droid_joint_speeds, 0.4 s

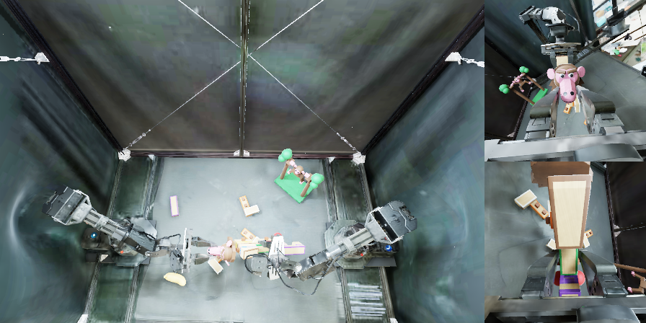R joints 27 -4 27 -51 57 48, -45 -73 171, 46 54 -71, 86 -8 50, 31. L joints -23 -22 62 -39 -38 60, -67 94 222, -3 -99 -13, -86 9 -50, 29. Camera -223 8 1241, 45 -1 -89, 1 -100 2

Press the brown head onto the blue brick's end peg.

[0.00, 0.00, 0.00, 0.00, 0.00, 0.00, 1.00, -0.01, 0.00, 0.00, -0.04, 0.00, 0.04, 1.00]
